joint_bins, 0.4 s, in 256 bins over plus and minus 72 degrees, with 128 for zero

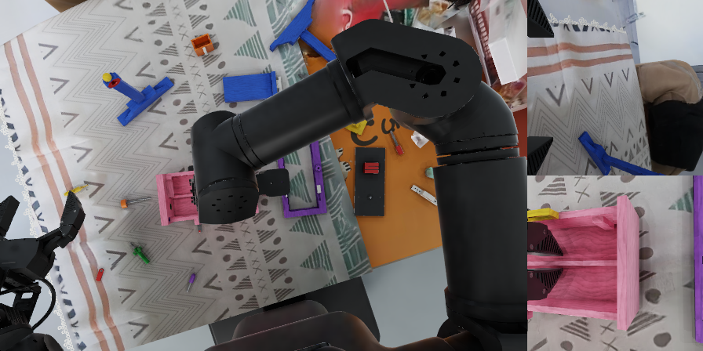R joints -91 -14 109 -107 64 -55 35, 266 68 25, 5 25 -97, -98 20 0, 15. L joints 30 16 39 -150 13 64 -37, 369 356 122, 78 -18 -60, -23 -97 -2, 108. Camera 271 -55 808, -1 -1 -100, -31 -95 1

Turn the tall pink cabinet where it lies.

128 128 128 128 129 127 128 0 128 128 128 128 128 128 128 255
